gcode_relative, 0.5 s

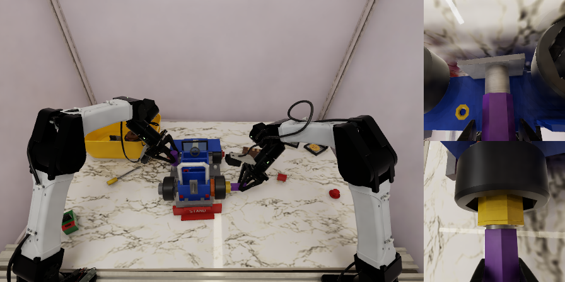R 289 -107 62, -35 60 -72, 92 6 -39, 26. L 384 137 105, -17 -67 -72, 98 -14 -10, 41. Camera -161 -1 647, 76 0 -65, 0 -100 1

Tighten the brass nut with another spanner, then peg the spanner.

T1 G91 G1 X0.0 Y0.0 Z0.0 A0.0 B0.0 C0.0 S0.0
T2 G91 G1 X-17.4 Y21.7 Z38.8 A-0.3 B-0.9 C-1.5 S41.1
